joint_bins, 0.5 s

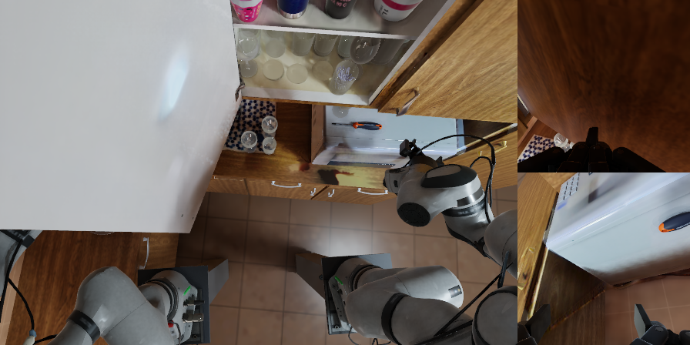R joints 13 -15 -45 -162 -149 153 -32, 388 -527 521, 58 -50 -64, 65 76 0, 89. L joints -52 -52 53 -155 -16 132 84, 388 155 725, 9 -79 -61, -99 -12 1, 0. Camera 160 4 1496, 19 -1 -98, -6 -100 0

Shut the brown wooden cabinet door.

129 128 127 128 128 128 128 254 126 128 125 126 126 130 127 1
